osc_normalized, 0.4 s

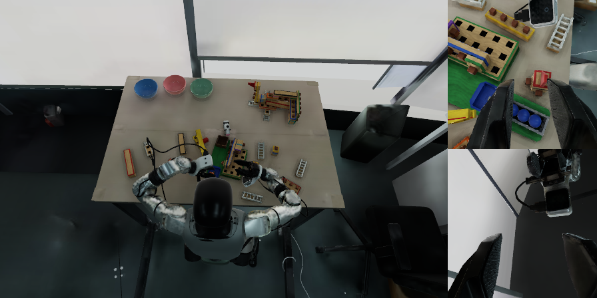R 270 -75 177, 8 93 36, -91 -8 40, 52. L 234 26 169, 14 -75 -65, -98 -21 4, 28. Camera -180 -18 1139, 48 0 -88, 4 -100 2

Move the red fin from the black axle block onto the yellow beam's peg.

[0.000, 0.000, 0.000, 0.000, 0.000, 0.000, -0.31, -0.092, -0.096, -0.175, 0.077, -0.013, -0.131, 0.32]
